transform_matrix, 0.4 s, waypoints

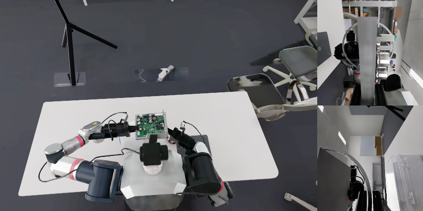R 306 -84 239, 60 80 0, 0 0 -100, 6. L 287 93 326, 2 -100 1, 0 1 100, 15. Camera -134 -23 1327, 50 -2 -87, -6 -100 -1
right matrix: 0.798 0.004 0.602 0.306 -0.602 -0.004 0.798 -0.084 0.005 -1.000 0.000 0.239; gripper: 0.006
left matrix: 1.000 -0.002 0.016 0.287 0.016 0.008 -1.000 0.093 0.002 1.000 0.008 0.326; gripper: 0.015

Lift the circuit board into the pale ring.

right matrix: 0.798 0.007 0.603 0.305 -0.603 -0.004 0.798 -0.057 0.008 -1.000 0.000 0.240; gripper: 0.000
left matrix: 1.000 -0.003 0.016 0.287 0.016 0.008 -1.000 0.093 0.003 1.000 0.008 0.326; gripper: 0.000
